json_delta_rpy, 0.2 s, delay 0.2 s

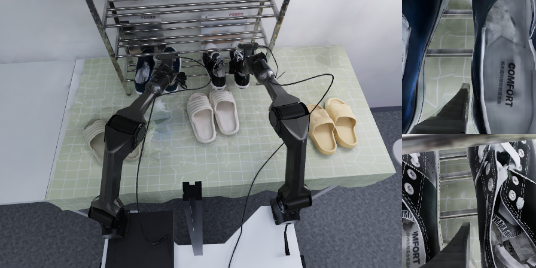R 583 -225 127, 60 -2 -80, -7 -100 -2, 84. L 555 98 114, 59 2 -81, -1 -100 -3, 82. Camera -148 11 907, 47 -3 -88, -7 -100 0

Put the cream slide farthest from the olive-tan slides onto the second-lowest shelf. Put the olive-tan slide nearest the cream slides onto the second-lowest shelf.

{"right": {"position": {"x": -0.4, "y": -0.4, "z": 0.1}, "rotation": {"roll": 0.1, "pitch": -0.4, "yaw": 0.1}, "grip": 0.85}, "left": {"position": {"x": 0.7, "y": 0.5, "z": 0.8}, "grip": 0.82}}
